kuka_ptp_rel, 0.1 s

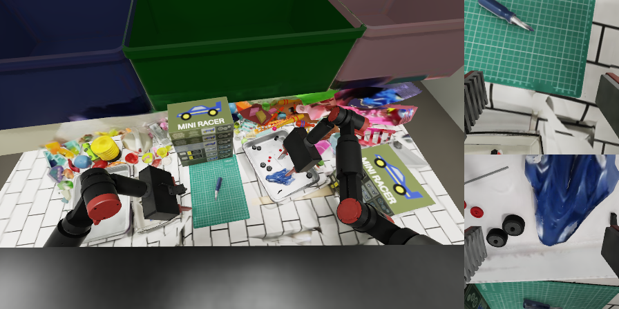R joints 136 -102 -61 -52 -11 98 62, 503 -219 80, -4 30 -95, -97 -26 -4, 70. L joints -85 -85 138 -131 -10 97 20, 339 151 151, 17 -45 -88, -94 -33 -1, 62. Torso joints 650. Base. Head 0 58. Camera 109 -1 792, 53 -1 -85, -1 -100 0

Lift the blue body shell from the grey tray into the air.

R: PTP_REL {A1 -0.67, A2 -0.06, A3 0.51, A4 0.48, A5 0.23, A6 -0.81, A7 1.38}
L: GRIP(61.6)
